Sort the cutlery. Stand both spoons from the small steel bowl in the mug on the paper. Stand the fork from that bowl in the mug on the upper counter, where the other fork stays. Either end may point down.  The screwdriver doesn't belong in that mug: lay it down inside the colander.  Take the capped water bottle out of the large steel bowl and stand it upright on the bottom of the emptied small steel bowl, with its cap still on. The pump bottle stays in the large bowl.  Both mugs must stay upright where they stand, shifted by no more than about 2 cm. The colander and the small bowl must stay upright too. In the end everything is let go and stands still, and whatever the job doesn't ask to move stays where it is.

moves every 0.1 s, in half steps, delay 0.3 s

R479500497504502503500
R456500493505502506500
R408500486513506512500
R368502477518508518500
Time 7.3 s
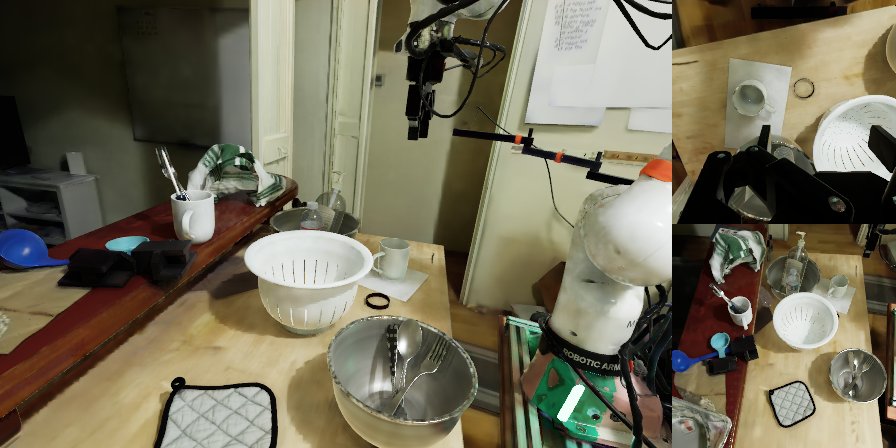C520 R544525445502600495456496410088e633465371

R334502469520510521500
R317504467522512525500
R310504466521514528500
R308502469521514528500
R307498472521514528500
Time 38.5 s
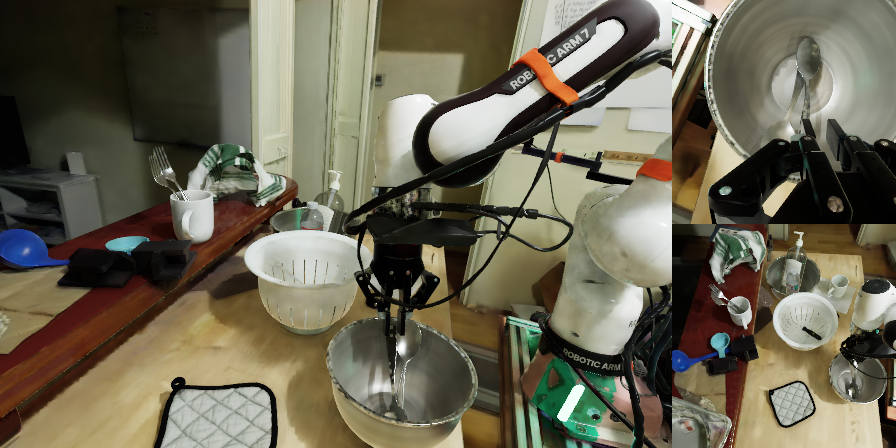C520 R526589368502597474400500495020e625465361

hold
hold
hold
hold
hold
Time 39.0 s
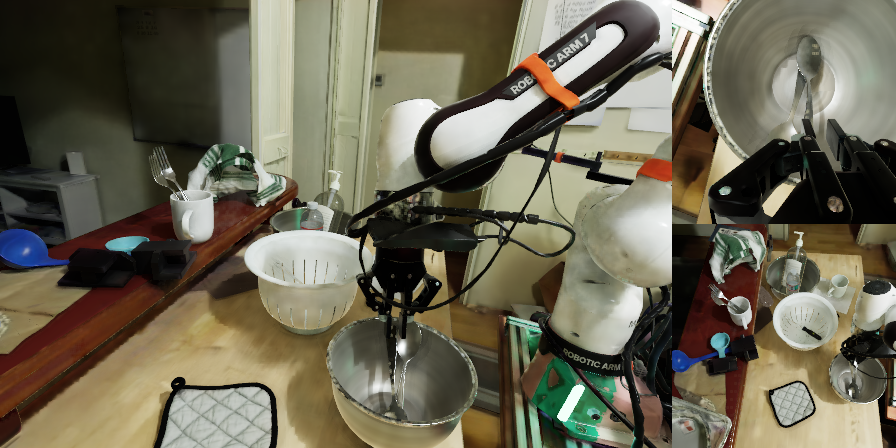C520 R527590368501597474400501498020e626465361

hold
hold
hold
hold
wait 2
R501512497
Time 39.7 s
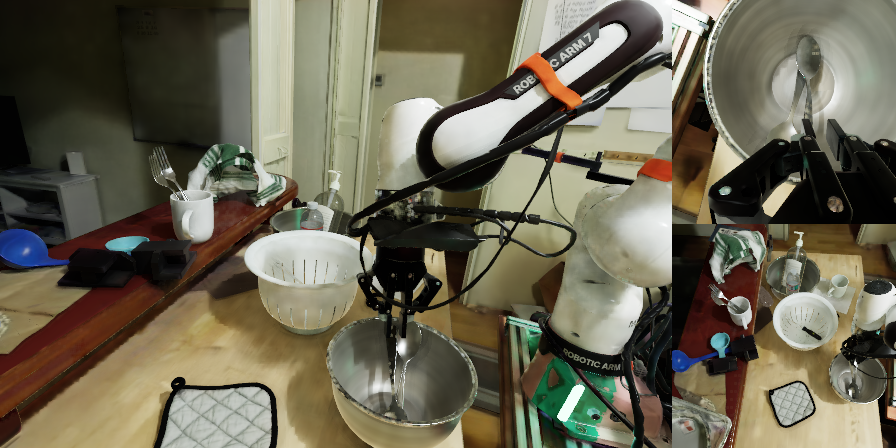C520 R527590368501597474400500498020e626465361

R501526493500502500500
R500542491
R498554487
R497558486
R496556484
R494544487
R493534490
R492524493
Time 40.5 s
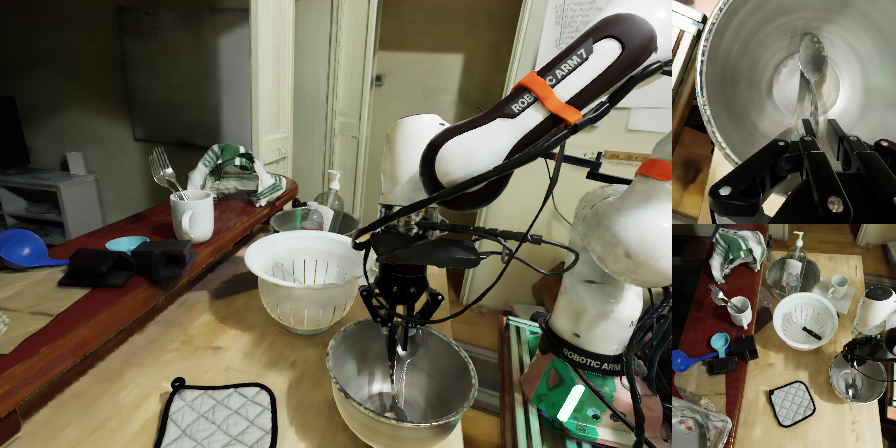C520 R528596367500597475400500500020e623464363

R492520493
R494518492
R494518492
R494518492
R494518492
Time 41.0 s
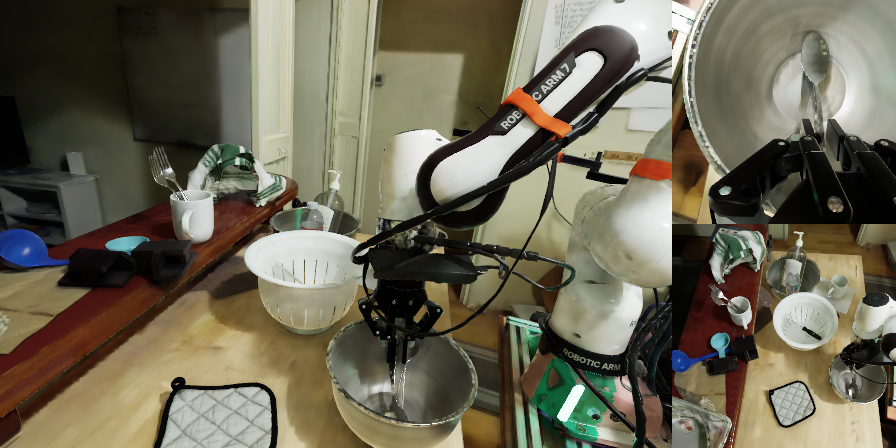C520 R528600366500597475400500501020e619463365

R490518494
R486518494
R485520492
R482520491
R484520490
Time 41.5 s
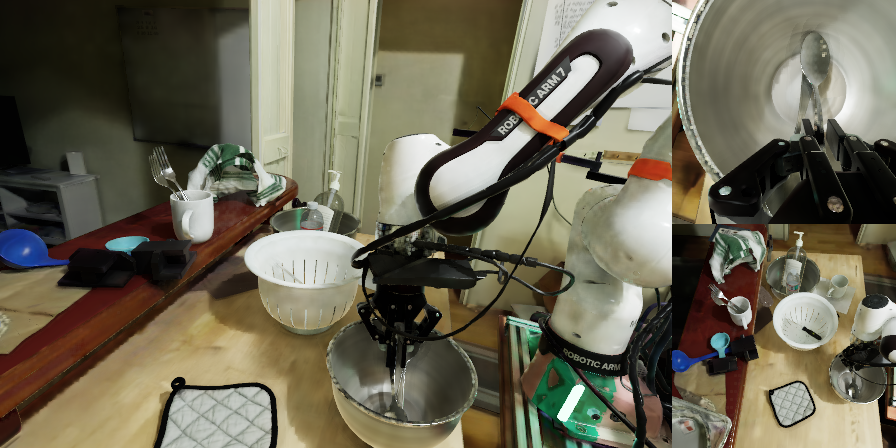C520 R527602365500597475400500501020e617463365

R486518489
R486514489
R486512489
R486508489
R487506491
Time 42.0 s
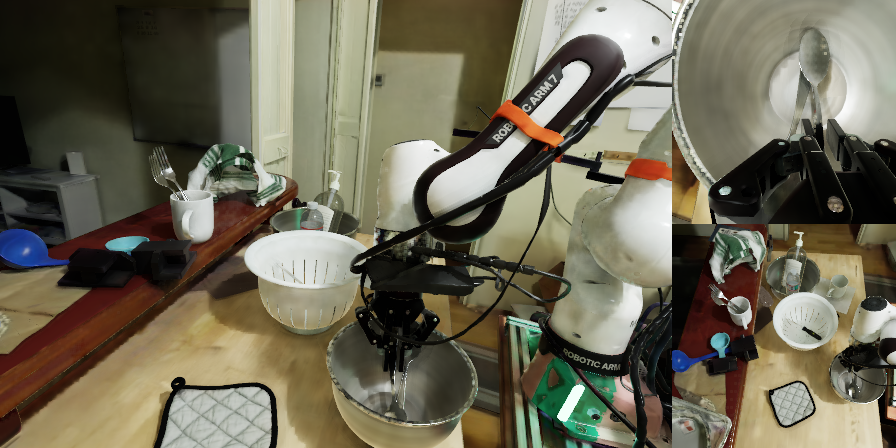C520 R527604365500597476400500501020e614463366

R487506491496496502479
R487506491496496502479
R487506493498496501482
R491506496497496499488
R496506496497498499488
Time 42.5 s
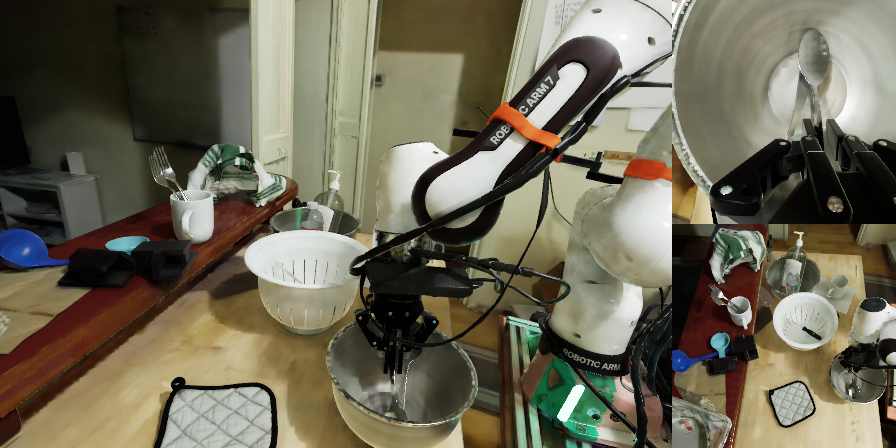C520 R526604365500597475400500501015e613463367

R499506498499498498488e490500494
R503506501e494502492
R504506503
R506504504
R508504503
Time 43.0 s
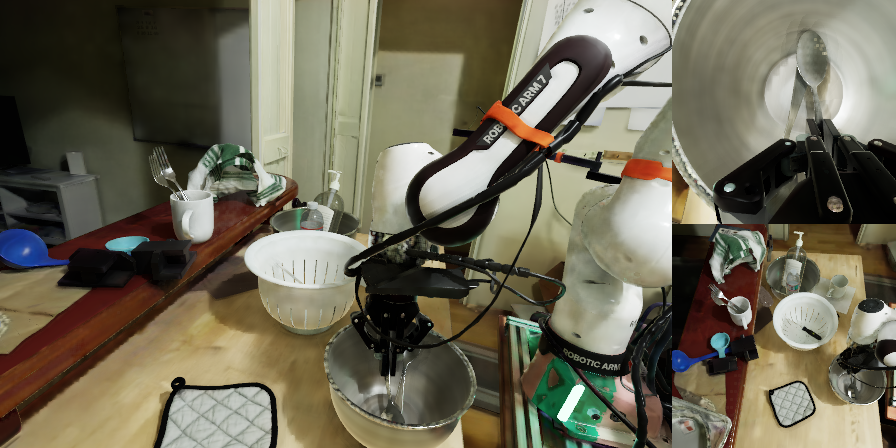C520 R524605364499597474400499499011e611462367

R509504504
R509504504
R509504504
R509504504
R509504504
R508484498
R508466494
R510430493504506494490
R509396496507510492490
R507356505517516489490
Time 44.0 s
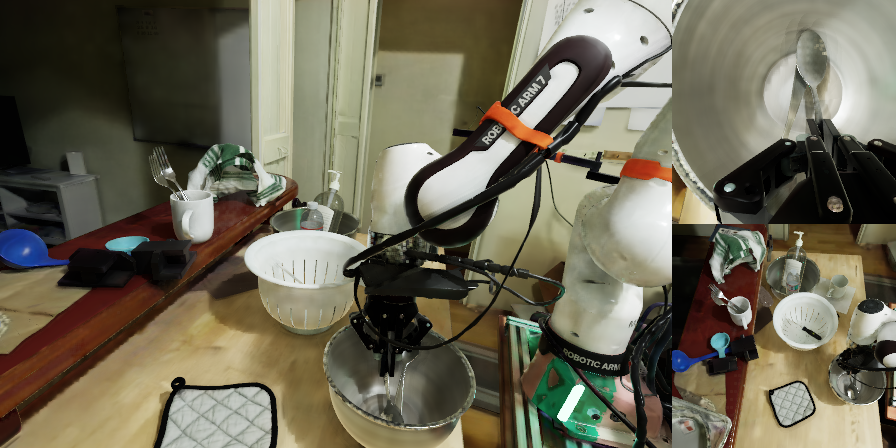C520 R524605364500597474400499498011e612463366

R512330514523520488490
R515318526529524486490
R522316536533526486490
R531328565535530485490
R535342592536532482490
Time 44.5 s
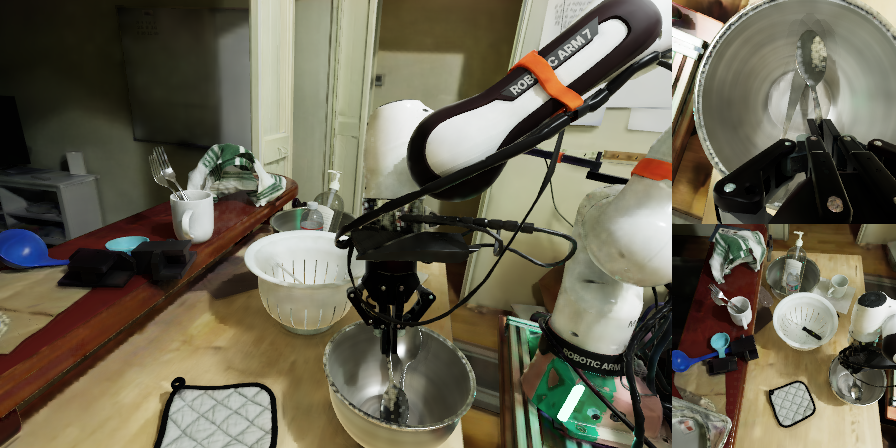C520 R523587360505597475400505503011e622465360

R543368630536536482490
R548386657536536482490
R552414675536536482490
R556432682534536483490
R559448683532534484490
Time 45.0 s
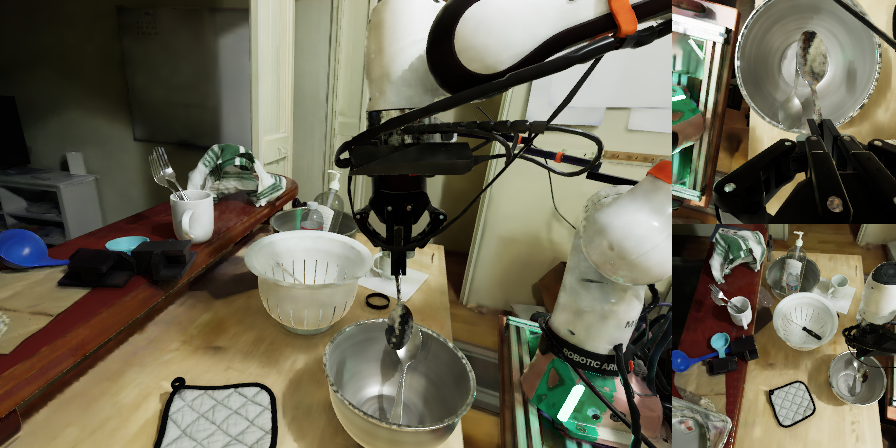C520 R525560372511599492402512518011e632470351

R559458683530532485490
R558466681530532485490
R556470682531530486490
R552480684532530488490
R548488684533530490490
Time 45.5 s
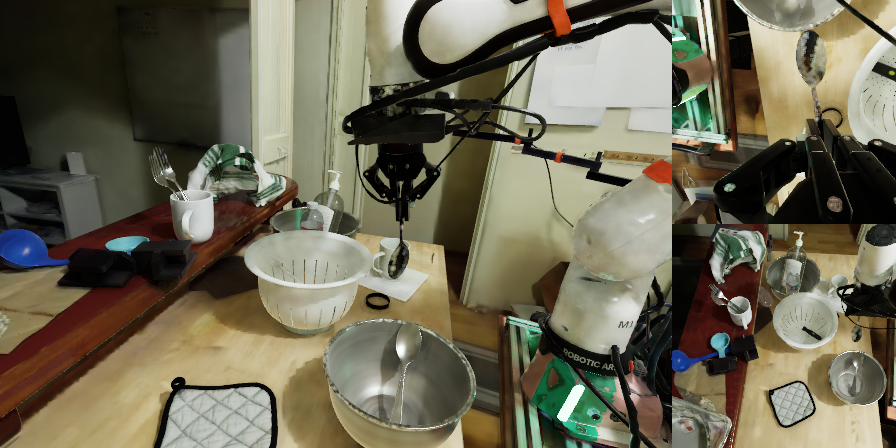C520 R532552405519598507408515537011e627469349

R546500685534530492490
R543508684534528492490
R544520681535528494490
R543528680535528494490
R539532666533526495490
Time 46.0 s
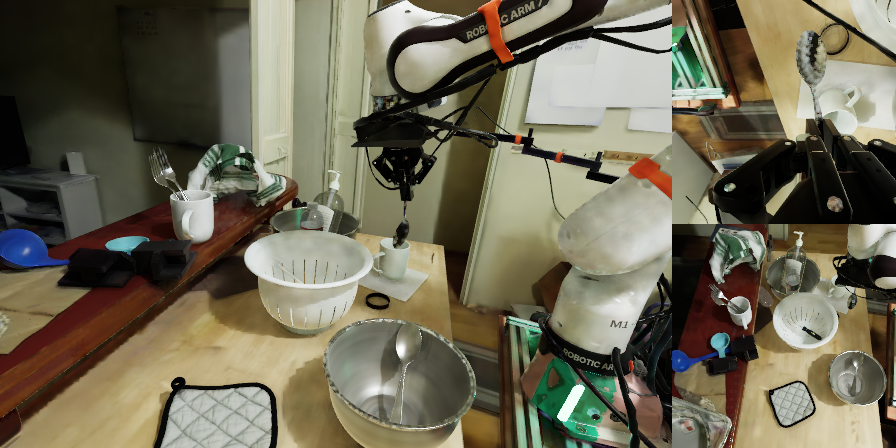C520 R541553438527594520416513553011e616466353

R535534655531524495490
R526524623527520495490
R519512596523516497490
R511494562519510497490
R505480538517508498490
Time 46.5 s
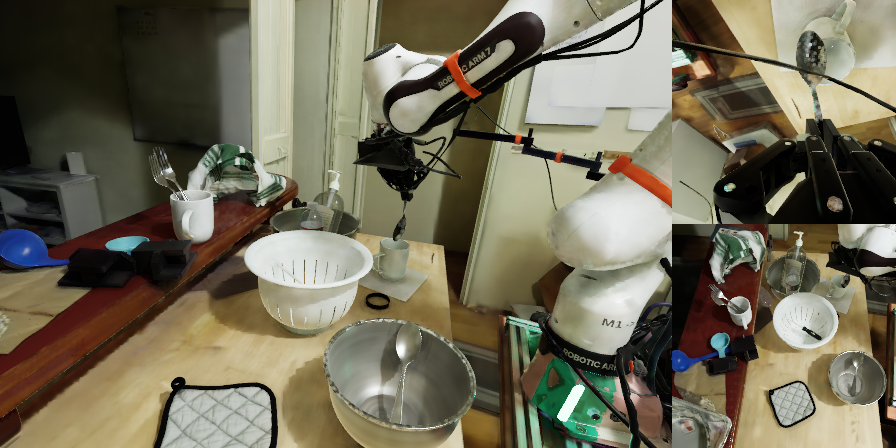C520 R548562468534589531424506565011e606463366

R505472522515506499490
R506468517514504497490
R510468515514504497490
R513470516513504498490
R514474511511504499490
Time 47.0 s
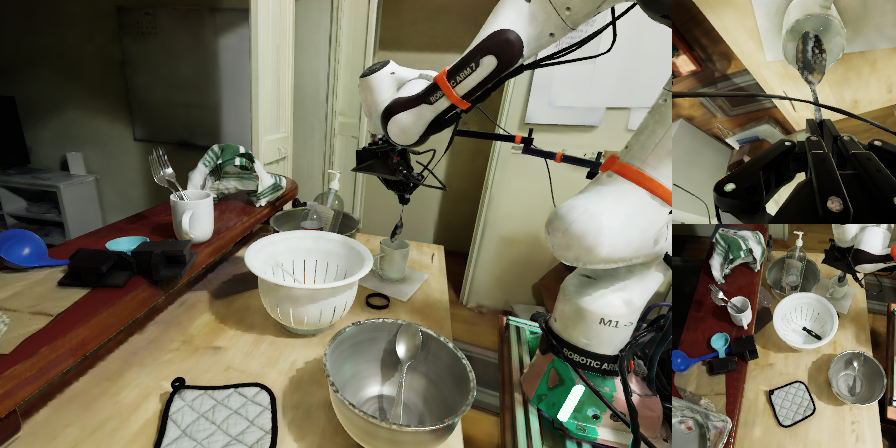C520 R548567476535588532427504568011e602462374

R514480506508502498490
R512486501
R510494497
R508502494
R508506494
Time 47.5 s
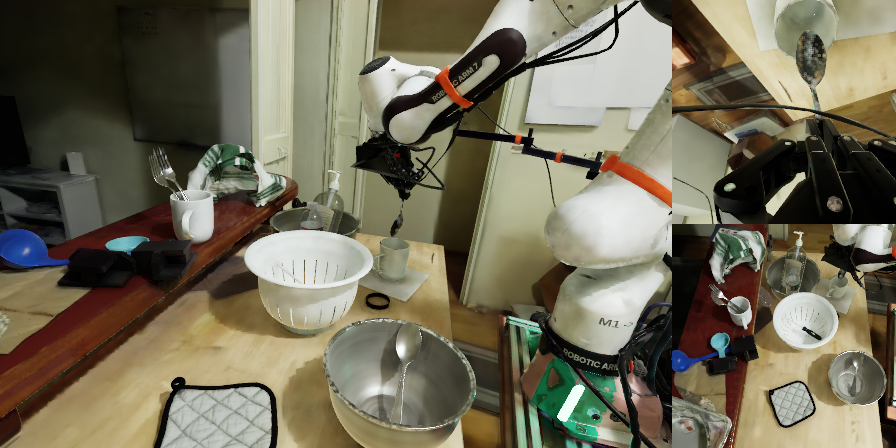C520 R549563478536586537428501569011e602462373

R506506495
R503504496
hold
hold
hold
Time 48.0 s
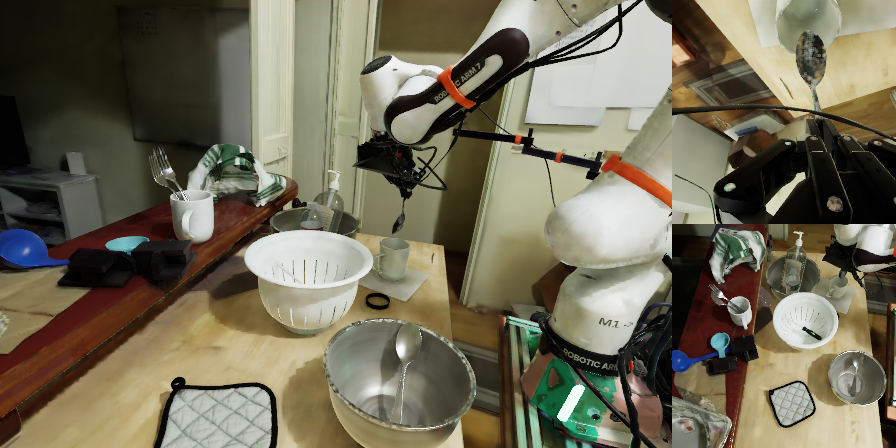C520 R550563478536585537428500569011e603462372

hold
R502516499504500498490
R504536500505500497490
R504564500507500496490
R498586501508500498490
R492604502
R488612504
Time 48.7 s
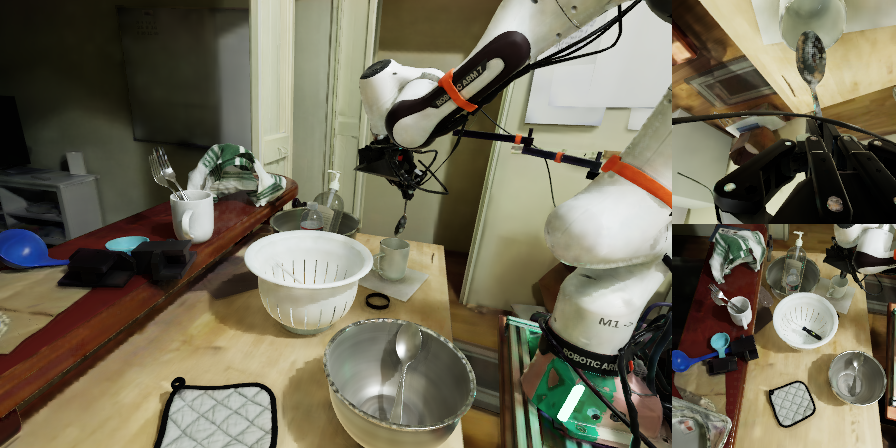C520 R552564478539584539428501570011e602462373

R487600505
R483584506
R483568506498498505490
R482556505
R482552505498498505490
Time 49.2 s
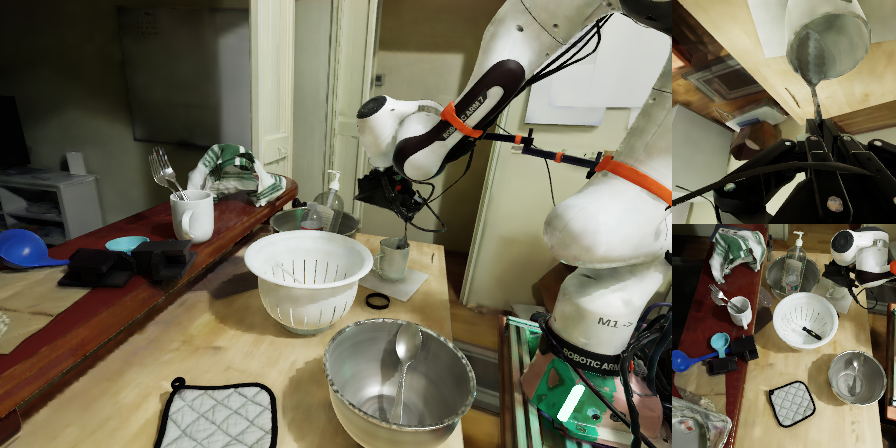C520 R553580477541581542429500570011e600463379

R483550502496498506490
R484540504496498506490
R486530503496498506490
R487522505498498505490
R487516505
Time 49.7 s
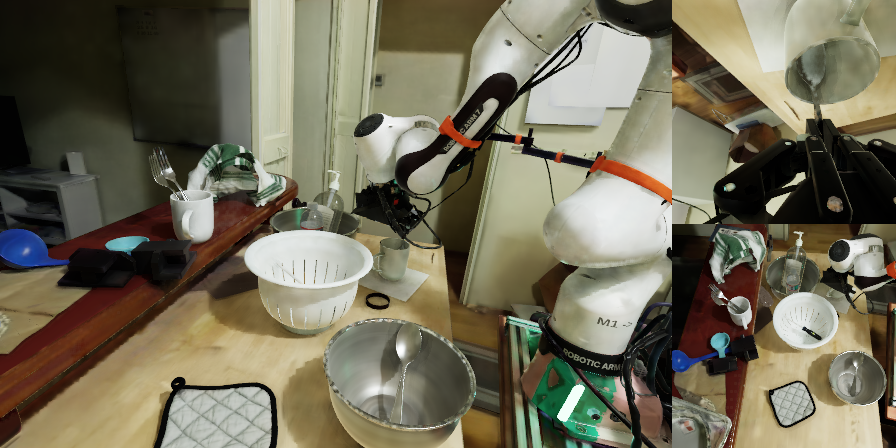C520 R552588477541581542429500570011e598463385

R486514503498498505520
R486516503496500506520
R490514503497500504520
R492512502497500504512
R495506503
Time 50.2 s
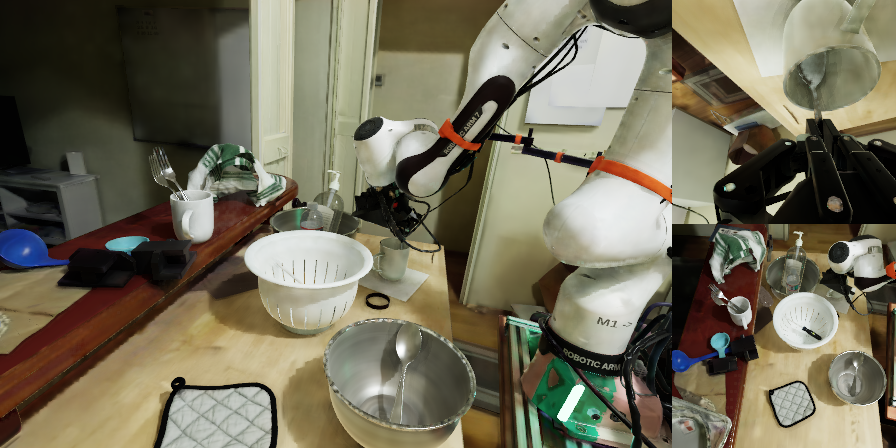C520 R552589477540581542428499570015e597463387

R495502503
R497498504
R496496502
R498498501
hold
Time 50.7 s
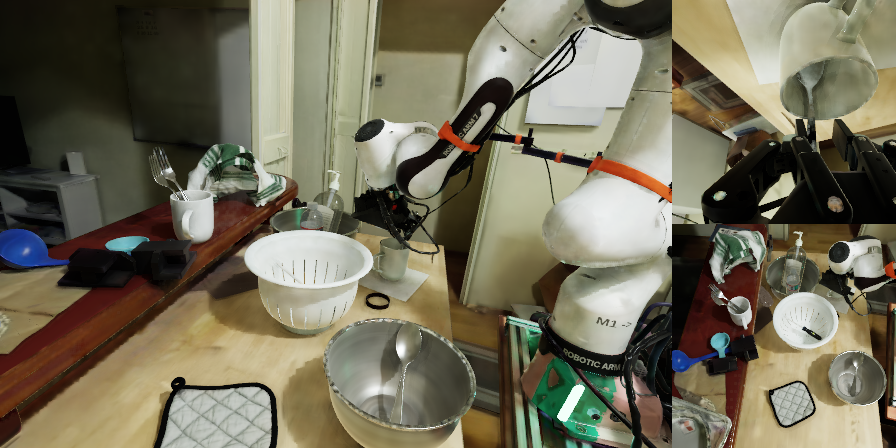C520 R551591477539583541428499570031e597464389

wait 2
R495478494
R489458488
R478424475
R476392461
R475376437496498496500
R475372419492496497500
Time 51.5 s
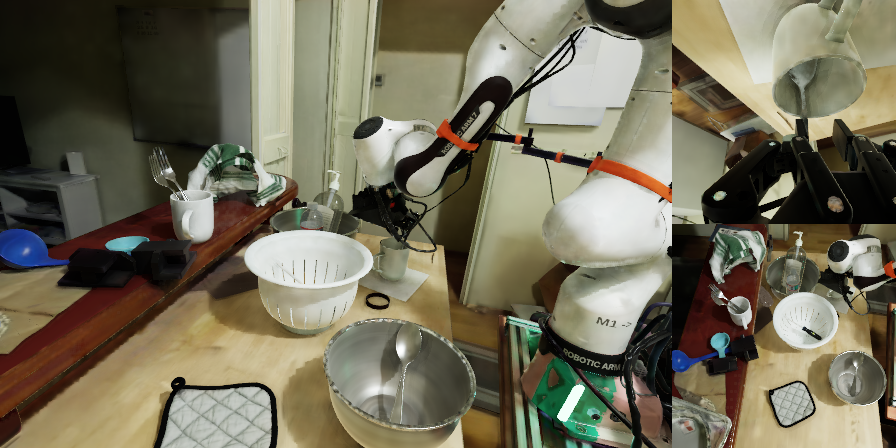C520 R549589477538583542428497570031e597463387

R480392385483490502500
R485412360475488504500
R491434332466484508500
R498452313462480513500
R502466304459478516500
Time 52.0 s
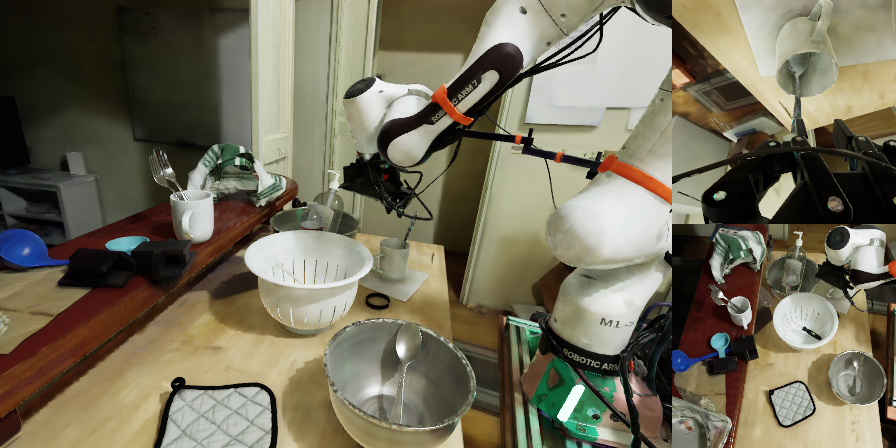C520 R541571467536585539428499569031e601463373

R507474300458476519500
R507482297458474519500
R506488298457474522500
R506500298458472523500
R506508298457472526500
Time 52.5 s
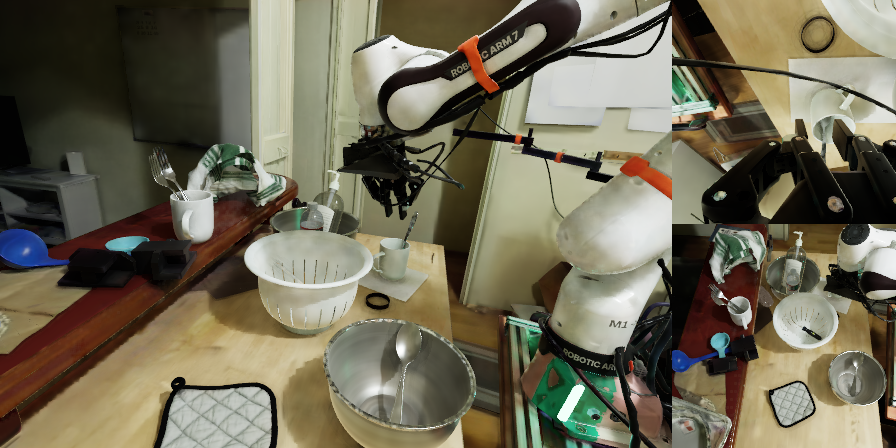C520 R536564435526594521420508560031e614465357

R507522301458472528500
R507532304458474528500
R507560318459472530500
R500584332458472532500
R497608365464476531500
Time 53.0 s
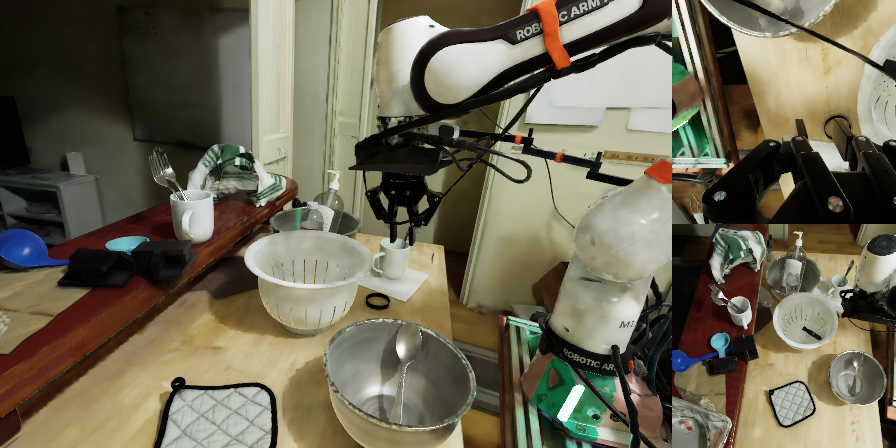C520 R533565399511599501411510545031e631470349

R498622394468480530500
R500610428479486520500
R501594453486492512500
R500558469492496506500
R498530479493496504500
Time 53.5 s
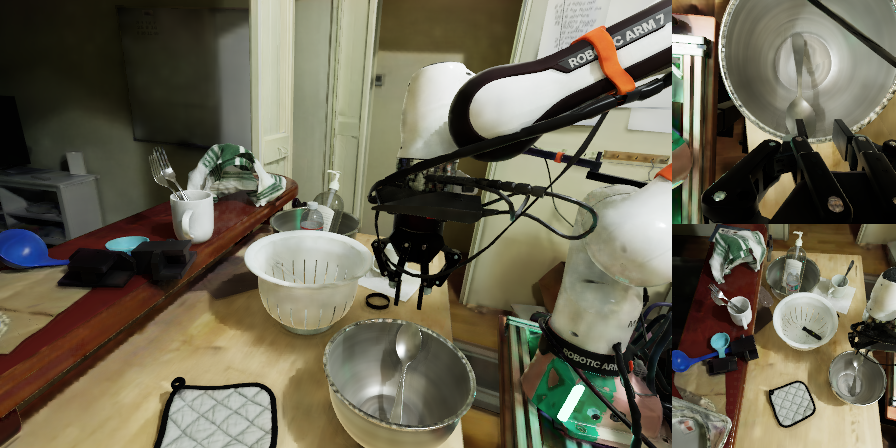C520 R531581372496598480405502530031e641472353

R498512483493496504500
R496502484494498505500
R496500484494498505500
R496498484494498505500
R499500489496498504500
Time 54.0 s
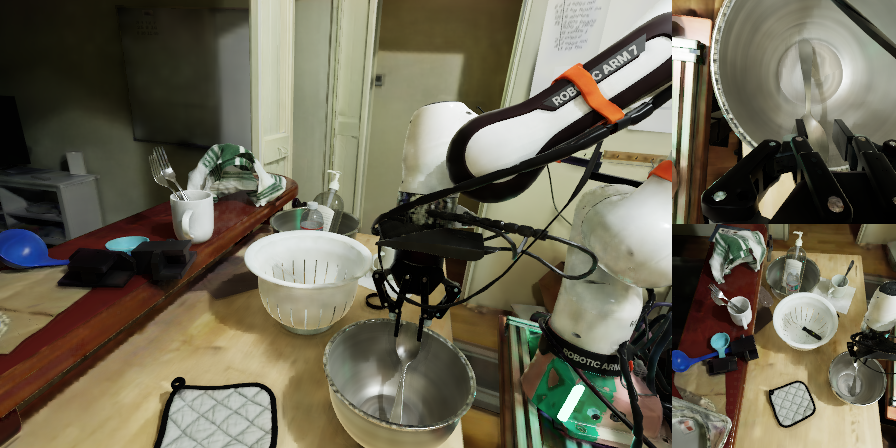C520 R532591369495597478404502529031e636469357

R502500495
hold
hold
hold
hold
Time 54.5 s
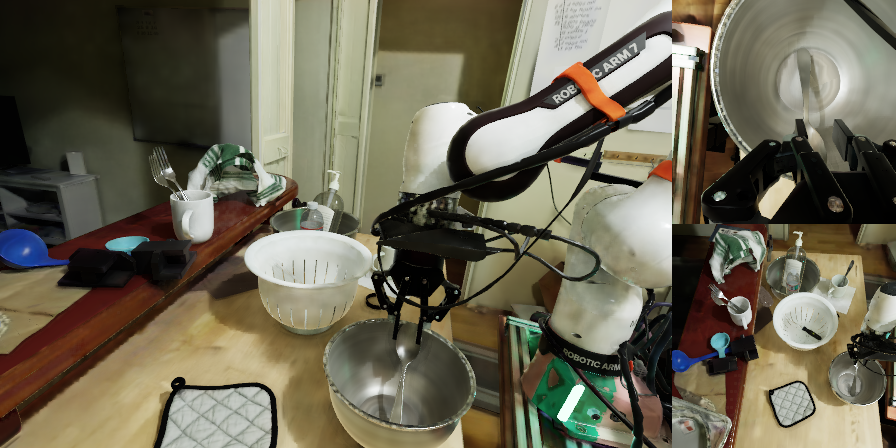C520 R531590367493597476404500528031e636469357

hold
hold
hold
hold
hold
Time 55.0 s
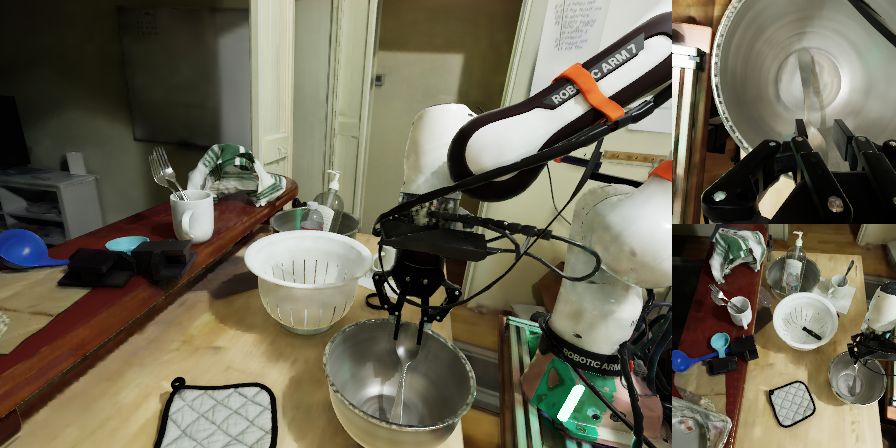C520 R531591367493597475404500528031e637469358

hold
hold
hold
hold
R500520491
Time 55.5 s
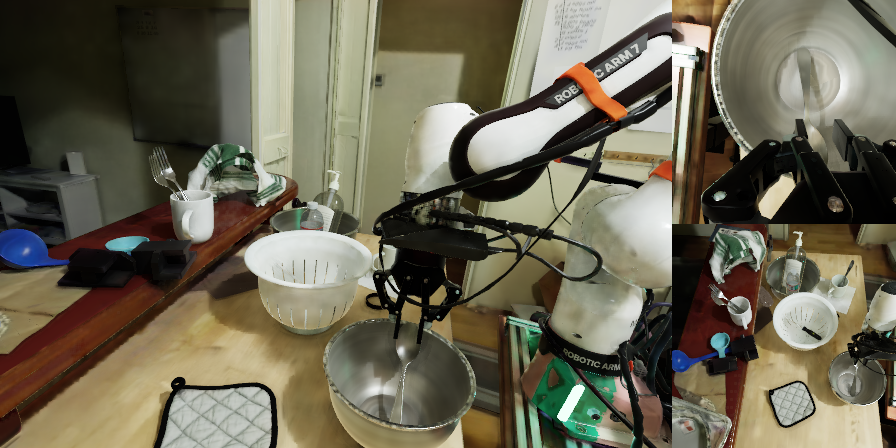C520 R531590367493597475404500528031e637469358

R501540484
R499558480
R498570479
R495564482
R493554486
R491544487
R491538487
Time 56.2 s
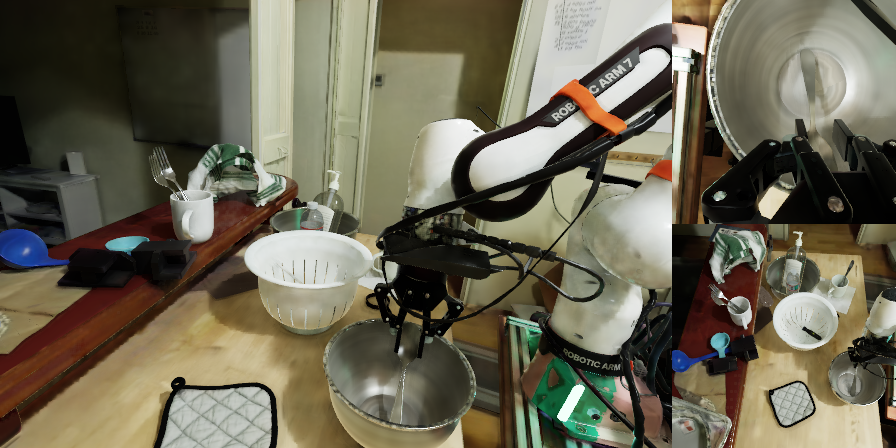C520 R532596365491597476404499528031e634467360

R490536485
R490534485
R491526487e453492504
R490518489e462494499
R489510492
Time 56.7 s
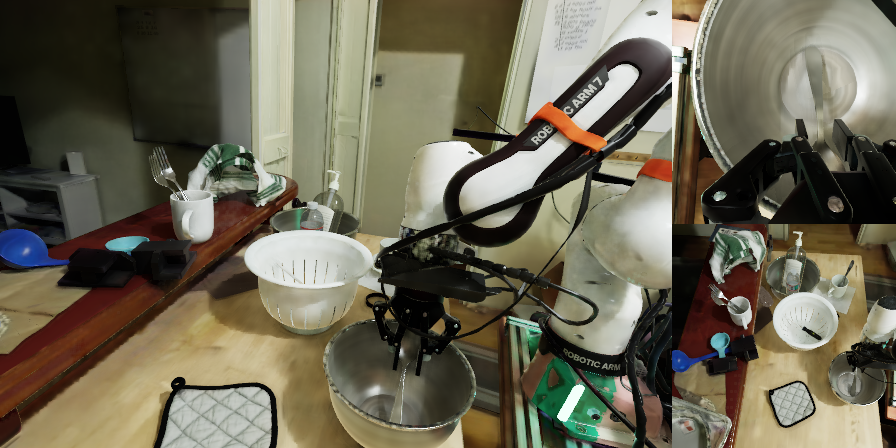C520 R532603364492597476404499529031e625465363

R487506497
R486504498
R487504500
R487504500497500499468
R490504498497500499468
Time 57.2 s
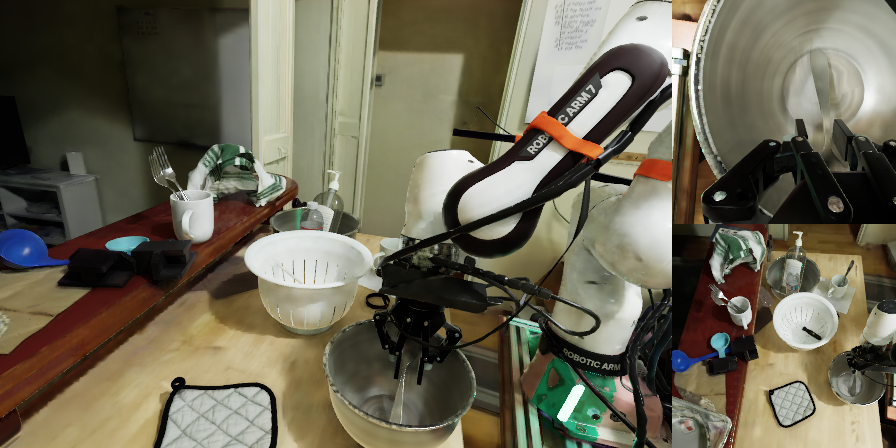C520 R532606362493597476404500528031e622464363

R495502498499500498471
R496502497500500500481
R499500498500500500490
R504500498500500500492
R504500498500500500492
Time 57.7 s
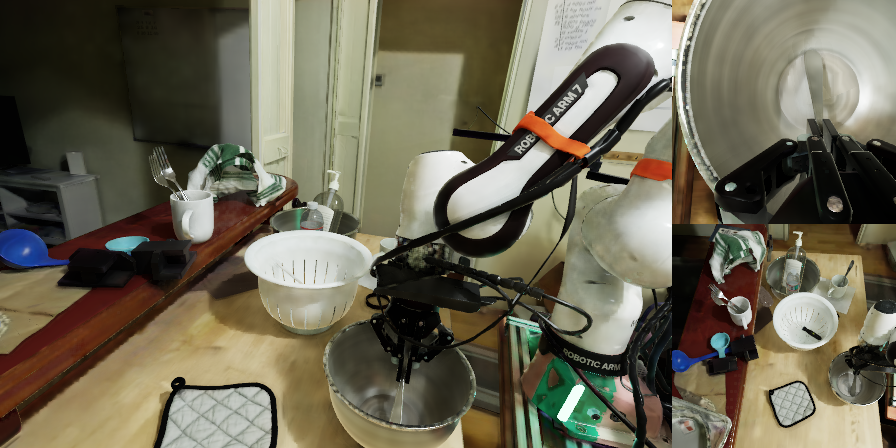C520 R531606362493597475404500528009e620464363

R504500498500500500493
R504500498
R504500498
R504500498
R504500498
R504500500
R504500500
R504500500
R502480495
R502460490
R501426488505502497493
R499394494509504496493
R498358501517506494493
R500334509521508494493
R504322525525512492493
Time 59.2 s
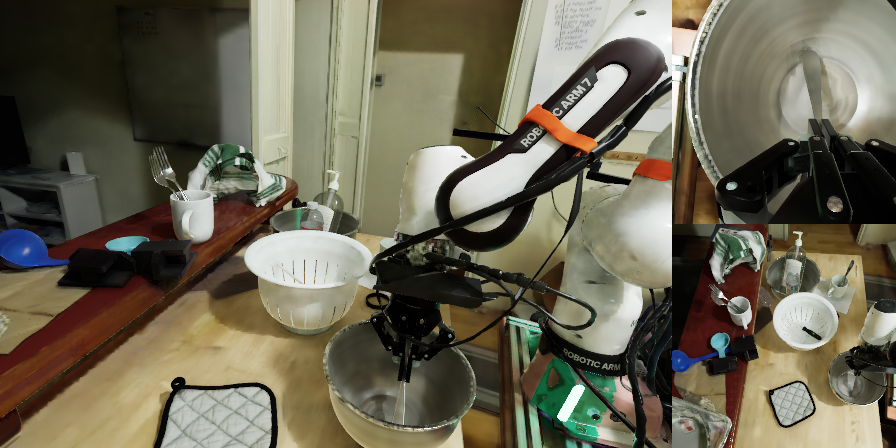C520 R530603360494596474404501527007e624465361

R507318537527514491493
R512330568528516488493
R515342596529516487493
R520368633529516486492e494518452
R522390659530518485492
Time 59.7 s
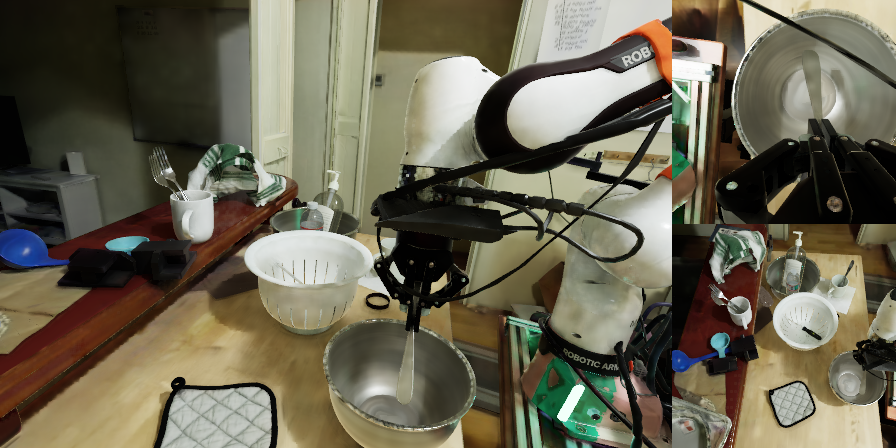C520 R530575359497599484404502528007e644473352

R526418680528518484492
R528436690528514484493
R530454693523512484493
R531464695523510484493
R529474696521510485493
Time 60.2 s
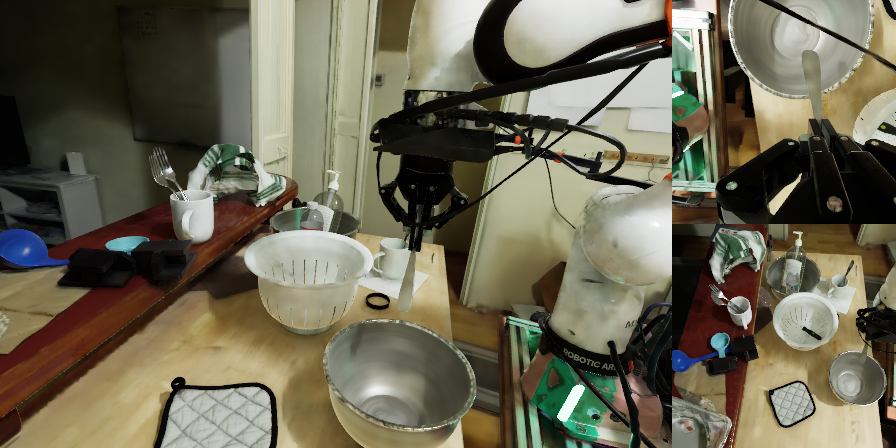C520 R532555381502600501406501535007e645477344

R526480698521510485492
R521488702522508487493
R521496702523508488493
R521508702523508488492
R521516702523508488493
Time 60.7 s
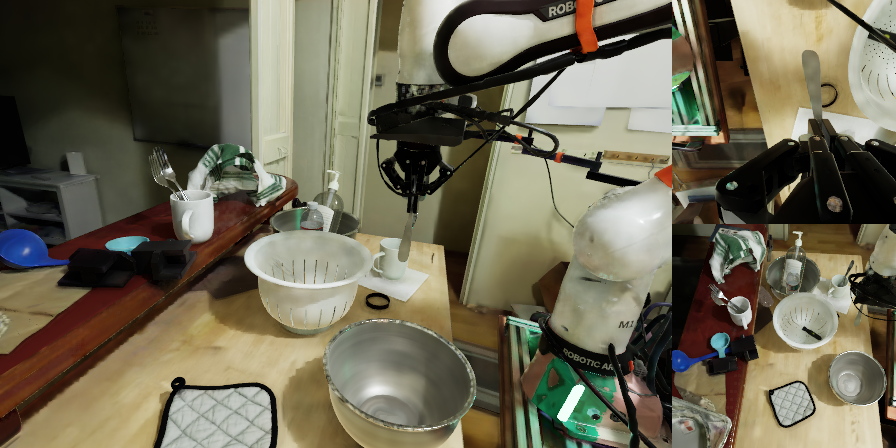C520 R538551414509598515409502541007e635474344

R522528699523508488493
R522536699523508488493
R520542687521506489493
R519546676520508490493
R514536643516508492493
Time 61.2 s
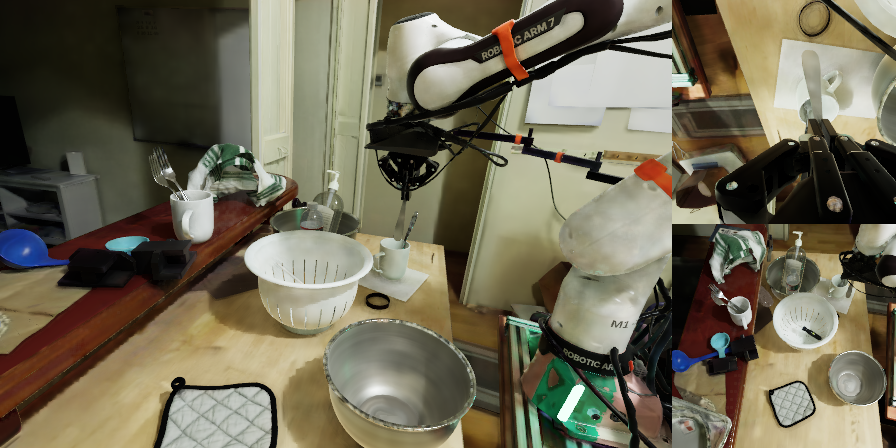C520 R542556448515595528411501545007e620467351

R509526616515508495493
R502510580512508496493
R500496554510506497493
R500486536508504498493
R504482530510504497493
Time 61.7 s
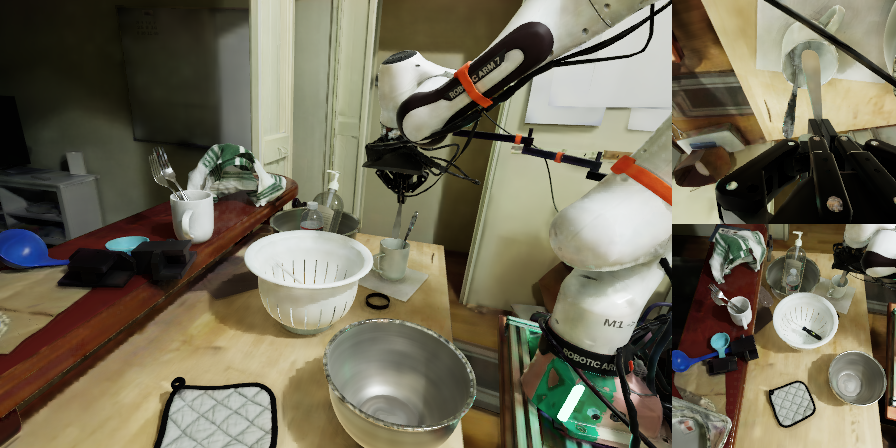C520 R545565472520591536412501547007e609463365

R505482529510504497493
R507484528510504497493
R507488523506504499493
R505494515
R503498510
